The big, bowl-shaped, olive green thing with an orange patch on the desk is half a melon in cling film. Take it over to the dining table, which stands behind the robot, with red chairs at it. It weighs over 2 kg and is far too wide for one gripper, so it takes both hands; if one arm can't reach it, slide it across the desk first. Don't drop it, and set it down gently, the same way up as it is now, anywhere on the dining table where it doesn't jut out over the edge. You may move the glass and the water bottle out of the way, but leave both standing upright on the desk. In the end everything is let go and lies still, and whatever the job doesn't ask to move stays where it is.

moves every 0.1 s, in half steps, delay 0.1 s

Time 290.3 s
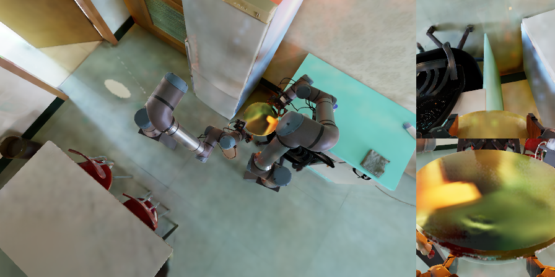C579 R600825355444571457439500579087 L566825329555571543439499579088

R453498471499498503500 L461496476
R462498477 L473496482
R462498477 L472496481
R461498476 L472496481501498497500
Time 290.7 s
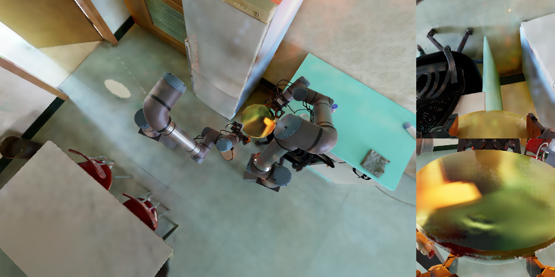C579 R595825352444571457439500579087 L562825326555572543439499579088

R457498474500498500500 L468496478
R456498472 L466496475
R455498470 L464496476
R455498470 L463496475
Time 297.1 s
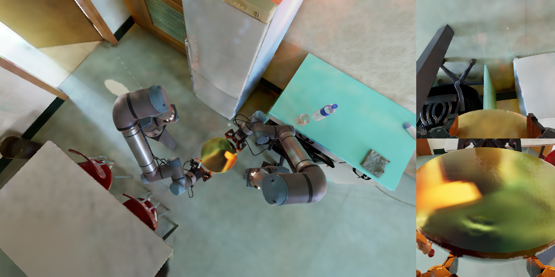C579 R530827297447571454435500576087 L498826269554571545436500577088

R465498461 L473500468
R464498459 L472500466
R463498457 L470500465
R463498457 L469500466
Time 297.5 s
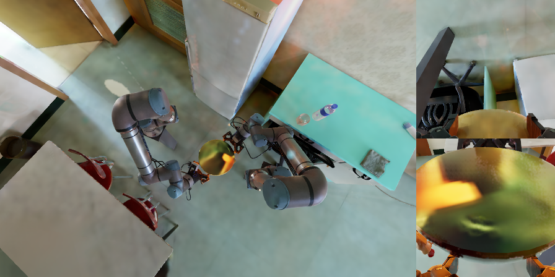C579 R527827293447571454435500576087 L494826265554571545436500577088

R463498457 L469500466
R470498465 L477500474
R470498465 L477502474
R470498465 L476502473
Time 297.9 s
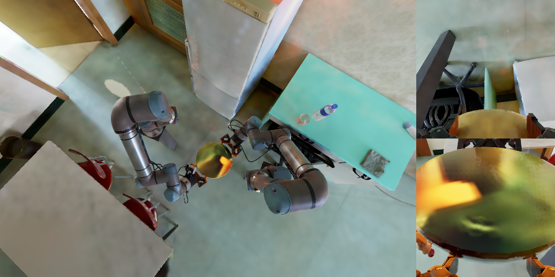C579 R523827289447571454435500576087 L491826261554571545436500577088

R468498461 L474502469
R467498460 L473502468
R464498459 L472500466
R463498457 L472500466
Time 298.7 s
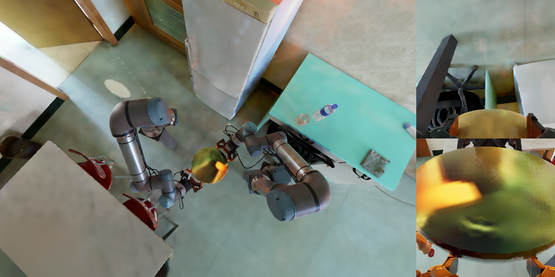C579 R516827281447571454435500576087 L483827253554571545436500577088

R470496465 L477502474
R468496461498502501500 L475502471
R467496460 L473502468
R466498458 L472502466
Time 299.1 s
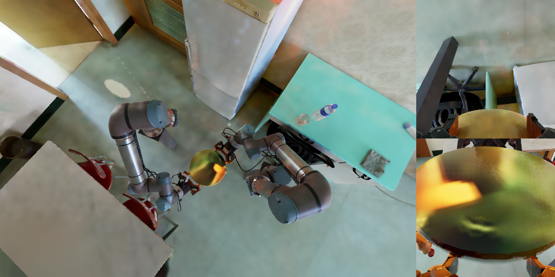C579 R512827277447571455435500576087 L480827249554571545436500577088

R465498456 L470500467
R465498456 L470500467
R465498456 L469500466
R472496463 L477500474
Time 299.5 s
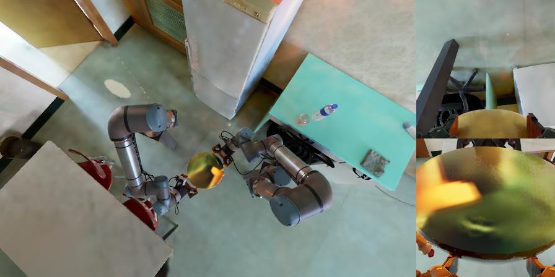C579 R509827273446571455436500577087 L476827245554571545436500577088

R472496463 L477502474
R472496463 L477502474
R468496461 L475502471501502502500
R467498460 L471502469
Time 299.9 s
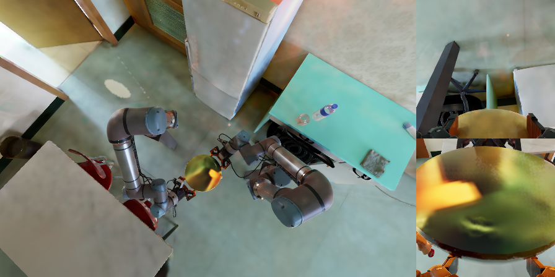C579 R506827269446571455436500577087 L473827241554571545436501577088

R466498458498502501500 L470500467
R465496456 L470500467
R466496455 L470500467
R466496455 L472500466
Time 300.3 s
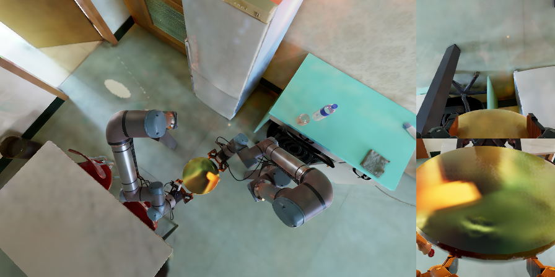C579 R502827265446571455436500577087 L469827237554571544436500577088

R473496465 L477502474
R472496463 L477502474
R472496463 L477502474
R470496460 L475502471502502499500
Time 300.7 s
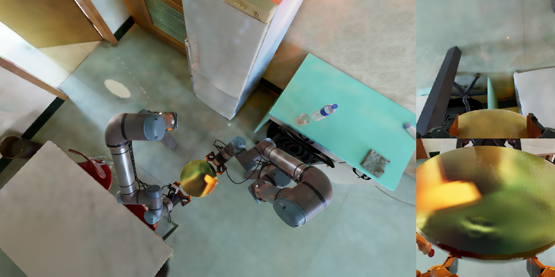C579 R499827261446572455437500577087 L466827233554571544437500577088

R467496460499502503500 L473500468
R466496458 L470500467
R465496456 L470500467
R465496456 L472500466
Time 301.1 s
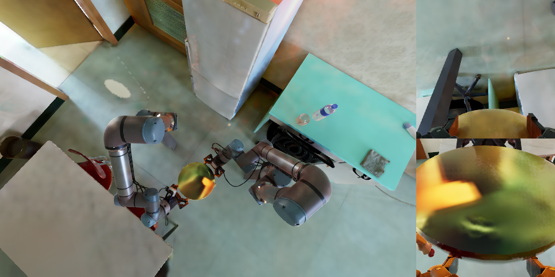C579 R496827256446572456437500578087 L462827229555571544437500578088

R465494456 L472500466
R473494465 L479500473
R473494465 L477502474
R470494465498502501500 L477502474502502499500
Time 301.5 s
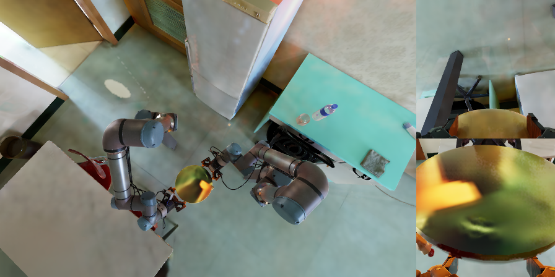C579 R492827252445571456437500578087 L459826225555571544437500578088

R469494463 L473502472
R467494460 L472502471
R466494458 L471500469
R466494458 L471500469
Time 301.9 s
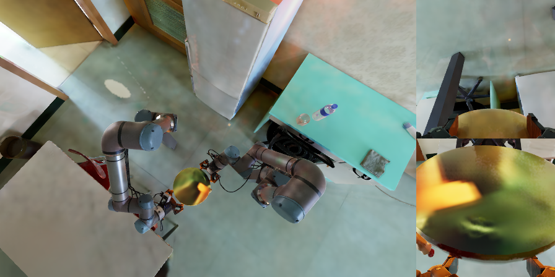C579 R489827248445571456438501579087 L455826221555571543438501579088

R466494458499502503500 L470500467503502501500
R466494458 L470500467
R473494465 L478502476
R473494465 L478502476
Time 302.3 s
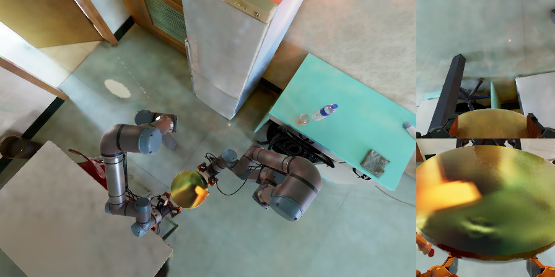C579 R485827243445571457439501579087 L451826216556571543439500579088

R473494465 L477502474502502499500
R469494463499502503500 L475502474
R467494460 L472500471
R466494458 L471500469502504499500
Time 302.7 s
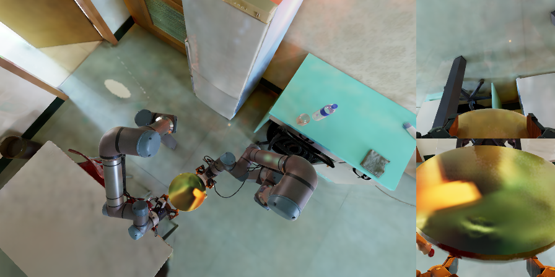C579 R482827240444571457439501580087 L448826214556571543439500579088

R466494458499502503500 L470500467
R465492456 L470500467
R465492456501502502500 L470500467
R473492465 L478502476
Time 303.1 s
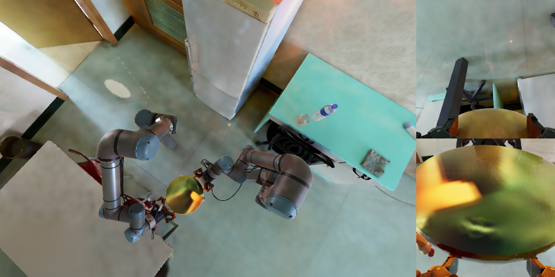C579 R479827235444571458440501580087 L444826209557571542440500580088

R473492465501502502500 L478502476502502499500
R473492465 L478502476
R471492462499502503500 L475500474502504499500
R469492458499504503500 L472500471
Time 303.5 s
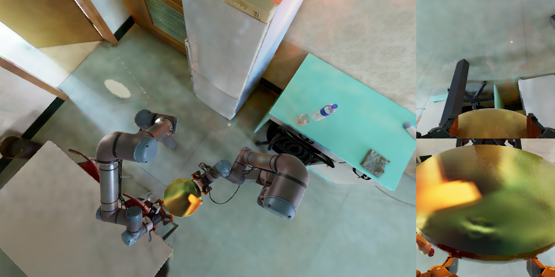C579 R476827231444572459441500581087 L441826206557571541441500581088

R468492457 L471500469
R468492457 L471500469501504502500
R465492456499504503500 L471500469
R465492456 L470500467501504502500
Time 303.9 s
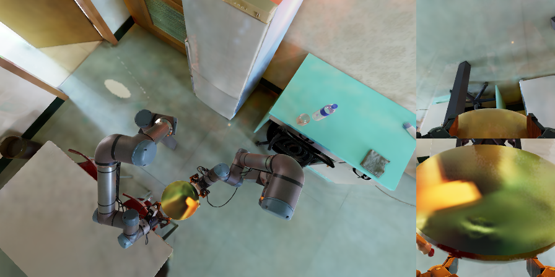C579 R472827227443571460443500582087 L437826202558571540442500582088

R473492465 L478502476
R473492465 L478502476
R473492465498502501500 L478502476502504499500
R471492462 L475500474
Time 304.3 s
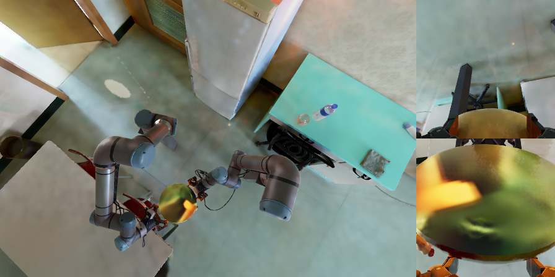C579 R469827223442571461444500583087 L434826198558571539444500583088

R469492458498504501500 L473500472502504499500
R468492457 L472500471
R466492455499504503500 L471500469502506499500
R466492455 L471500469
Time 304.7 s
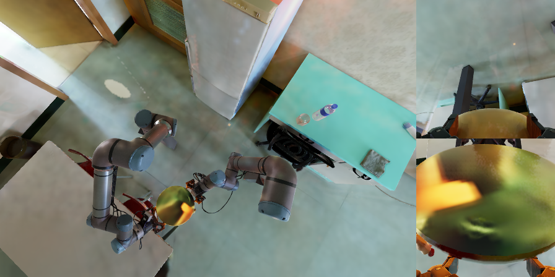C579 R466827218442572461445501584087 L430826195559571538445500584088

R468492457499504503500 L471500469
R475490464 L478500476
R476490466499504503500 L480500478502504499500
R477490467 L481500479
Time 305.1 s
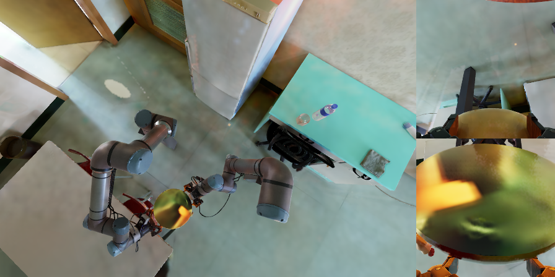C579 R463827214441571462447501585087 L426826191560571537447500585088

R477490467 L482500481502504499500
R478492469499504503500 L484500480
R479492470 L485500481502504499500
R481492472 L486502483
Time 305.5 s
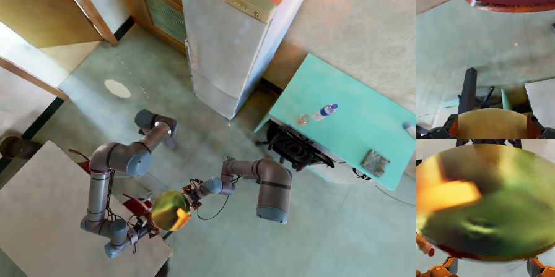C579 R460827211440571464448501586087 L424826188560571536448500585088

R482492474 L487502485
R483490475499502503500 L488502486502504499500
R484490477 L491500487
R485490479 L492500489
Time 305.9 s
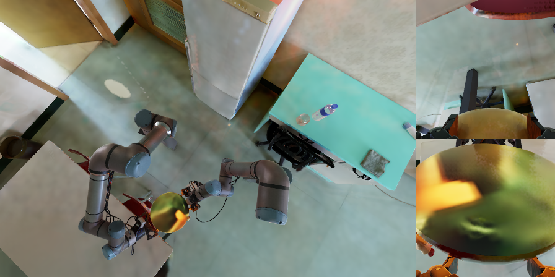C579 R459827208440571464450501586087 L421826186561571536449500586088

R486490480 L493500490
R487492482499502503500 L494500492
R489492484 L494500492502502499500
R490492485 L495502493
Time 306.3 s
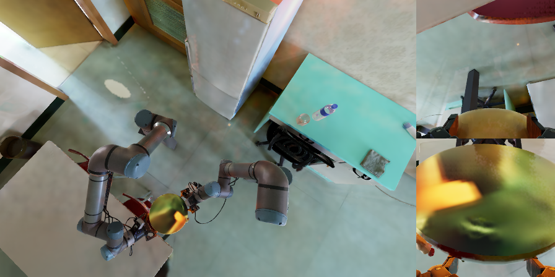C579 R457827206439571465450501587087 L420826185561571535450500587088

R490492485 L498502494
R489490488 L498502494
R489490488 L498500494
R489490488 L499500496
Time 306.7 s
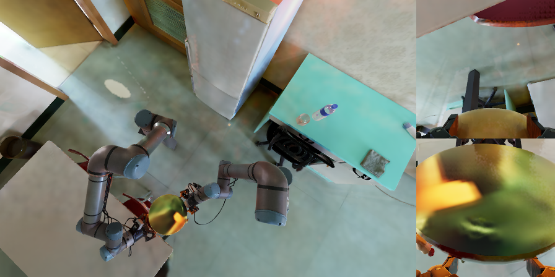C579 R456827205439571465451501587087 L419826184561571535450500587088

R492492489 L499500496502502499500
R492492489 L499500496
R492492489501502502500 L499502496
R492492489 L499502496
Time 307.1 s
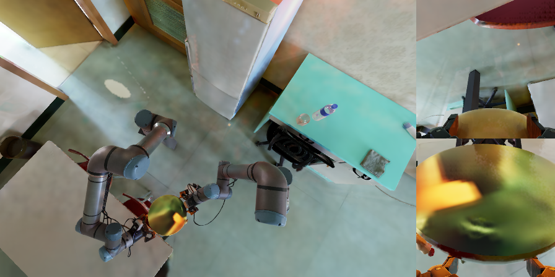C579 R456827204439571465451501587087 L418825183561571534451500587088

R492492489 L499502496
R492492489 L499500496
R492492489 L499500496
R493492490
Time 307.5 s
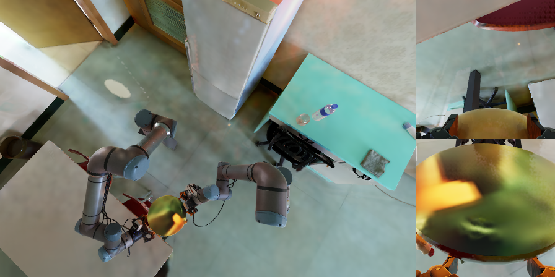C579 R455827203439572467452500588087 L418825182562571534451500587088

R494492492
R495492493
R495492493 L504502499
R497492495 L506502501
R497492495 L506502501
R497492495 L506502501
R497492495 L506502501
R497492495 L506502501
R497492495 L506502501
R497492495 L506502501
R497492495 L506502501
R497492495 L506502501
R490490485499500503500 L497500495500504500500
R483490475499502503500 L488500486
R476490466499504503500 L481500479500506500500
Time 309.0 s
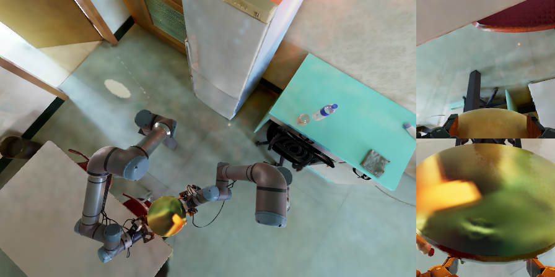C579 R455827202439572467453500588087 L417826182562571534452500588088

R471490459499506503500 L477500474502508499500
R469488456499506503500 L475500471502508499500
R469488456499506503500 L474500469502508499500
R468488454498506504500 L474498469502508499500
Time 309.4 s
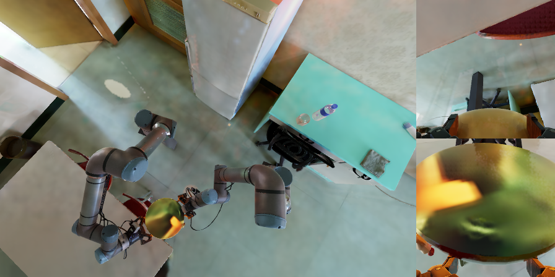C579 R452826199438572468455500589087 L414825179563571532454500589088

R474488462498506504500 L480498475502506499500
R474488462499506503500 L480498475502506499500
R473488461499506503500 L480500475502506499500
R471488459499506503500 L476500473502508499500
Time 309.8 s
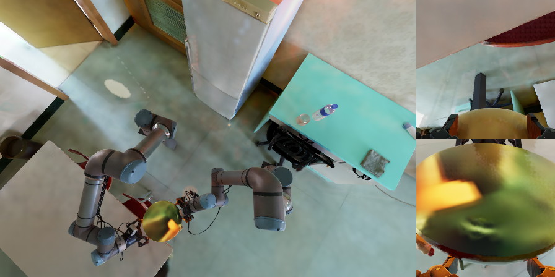C579 R449826194437572470457500590087 L410825176563571530457500590088

R472490456498506501500 L475500471502508499500
R471490455498508501500 L475500471502508499500
R471490455499508503500 L475500471502508499500
R470490453499508503500 L474500469502508499500
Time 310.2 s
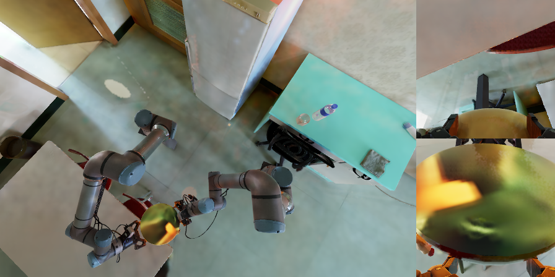C579 R446826190436572472460500592087 L407825172564571528460500591088

R474490462499506503500 L480500475502506499500
R474490462499506503500 L480500475502506499500
R473490461499506503500 L480500475502508499500
R473490458499508503500 L477500474502508499500
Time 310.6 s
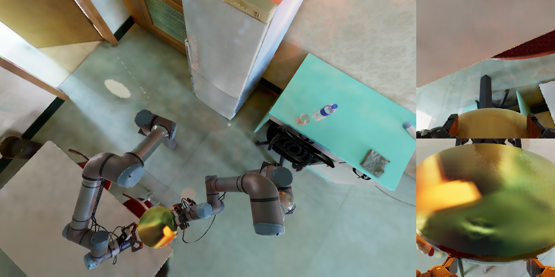C579 R443826185435572474463500593087 L403825169565571526463500593088

R472490456499508503500 L476500473502508499500
R471488455498508501500 L476500473502510499500
R471488455498508501500 L475500471500510500500
R471488455498508501500 L475500471500510500500
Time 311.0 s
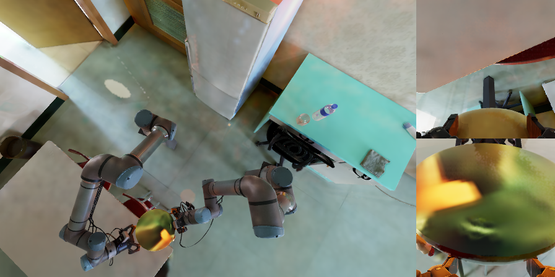C579 R440826180434572477466500594087 L399825165566571524466500594088

R475490461499506503500 L481500477500508500500
R475490461499506503500 L480500475502508499500
R474490459499508503500 L480500475501508497500
R473490458499508503500 L479500473501508497500
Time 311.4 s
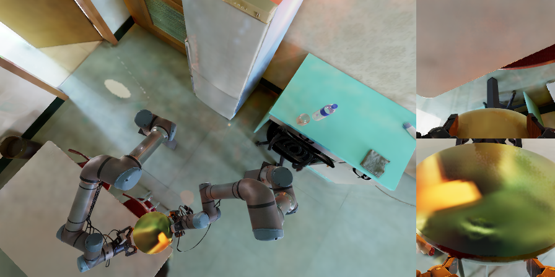C579 R438826176434572478469500595087 L396825163567571522469500595088

R472490456499508503500 L478502472501508497500
R471492455499508503500 L478502472502508499500
R469492456499508503500 L477502470502508499500
R468492454499508503500 L477502470502508499500
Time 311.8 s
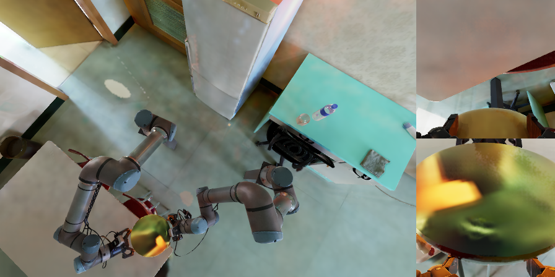C579 R434826171433572481473500596087 L393825159568571519473500596088

R474490462499508503500 L483502475502508499500
R475490461498508501500 L483502475500508500500
R475492461498508501500 L483502475500508500500
R473492458498508501500 L480504475500508500500
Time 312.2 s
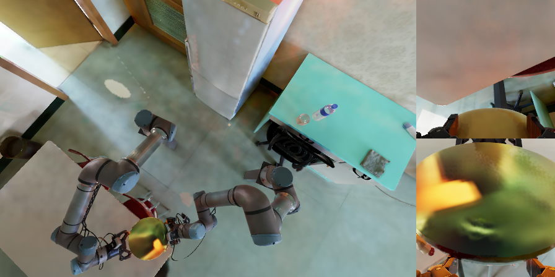C579 R432826167432572483476500597087 L390825156568571517475500597088

R472492456498508504500 L479504473502508499500
R469492456498508504500 L478504472501510497500
R469492456498510504500 L478504472501510497500
R471492455499510503500 L478504472501510497500
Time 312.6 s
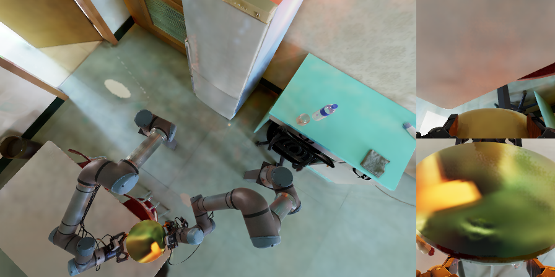C579 R429826162432572485479500598087 L387825153569571515479500598088

R475492461499508503500 L483504475502508499500
R474492462499508503500 L483506475502508499500
R474494462499508503500 L483506475502508499500
R473494461499508503500 L482508474500508500500
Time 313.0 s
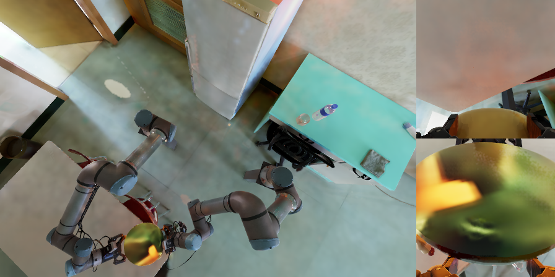C579 R426827158431572488483500598087 L383825150569571512483500598088

R470496457499508503500 L481508472500508500500
R470496457498508501500 L481508472500508500500
R469496456498508501500 L479508470499508498500
R469496456498510501500 L479508470501508497500
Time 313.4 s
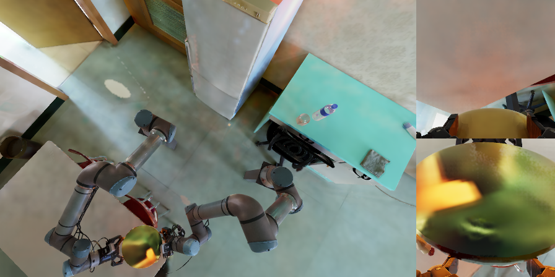C579 R423828153431572491486499599087 L380826147569571510486500599088

R474494462499508503500 L486506476501508497500
R475496464499508503500 L486508476502508499500
R475496464499508503500 L486510476502508499500
R473498461499508503500 L483510475502508499500
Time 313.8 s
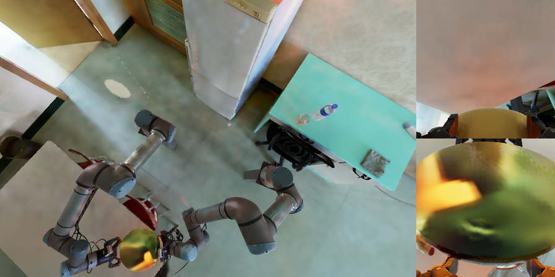C579 R420829149431572493489499599087 L377827144570571507489500599088

R471498459499508503500 L482512474502508499500
R470500457498508504500 L481512472501508497500
R470500457498508504500 L481512472499508498500
R470500457498508504500 L481514472499508498500
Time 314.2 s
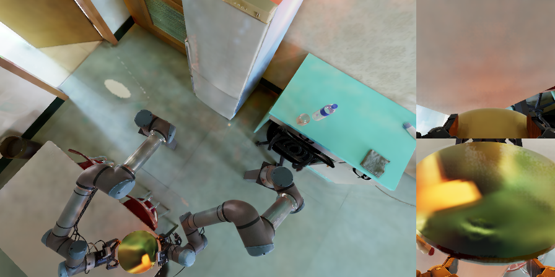C579 R417830144430572496493499600087 L374828141570571505493500600088

R475498464498508501500 L486512476500508500500
R475500464498508501500 L486512476500508500500
R475500464498508501500 L486514476502508499500
R474502462499508503500 L485516474502508499500
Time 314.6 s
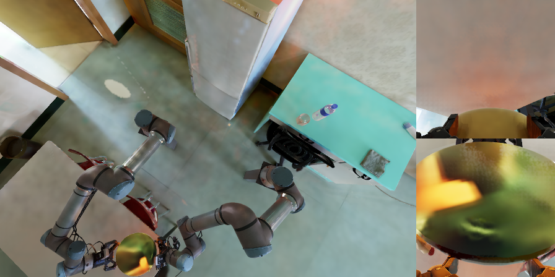C579 R414831140430572498496499600087 L371830138570571502496500600088

R473504461499508503500 L483518473502508499500
R470506460499508503500 L483518473501508497500
R470506460499508503500 L483518473501508497500
R470506460499508503500 L482518474499508498500
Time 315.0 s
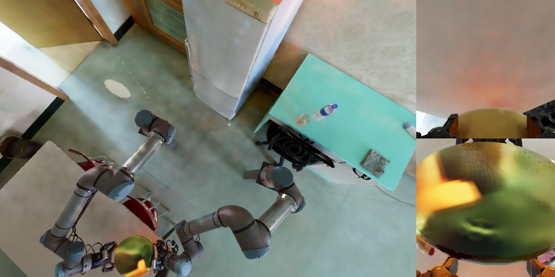C579 R412833136430572500499499600087 L368831135570571500500500600088

R474502467499508503500 L487514478499506498500
R476504468499508503500 L487516478500506500500
R476506466498508501500 L488518476500506500500
R475508464498508501500 L487520475502508499500
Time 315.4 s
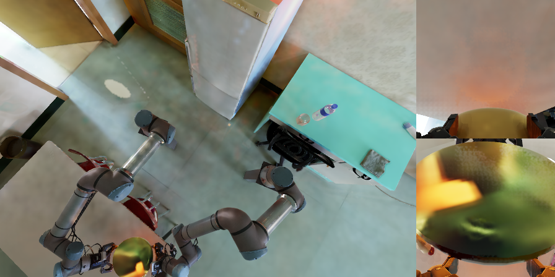C579 R409835132430572503503499600087 L365833133570571498503500600088

R473508465497508502500 L487522475502508499500
R473508465498508504500 L487522478501508497500
R476508468498508504500 L488522479501508497500
R477506470499506503500 L489520481501506497500
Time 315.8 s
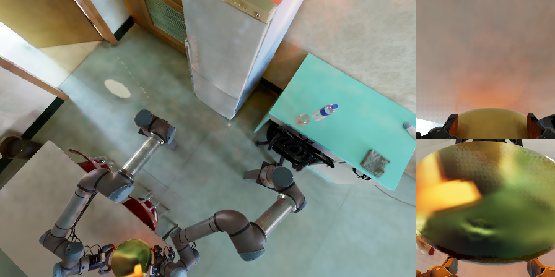C579 R406837127430572505506499600087 L363836130570571496506500600088

R478504472499506503500 L491518480500506500500
R480504475 L492516481
R485500481 L497512485
R488502486 L500514490
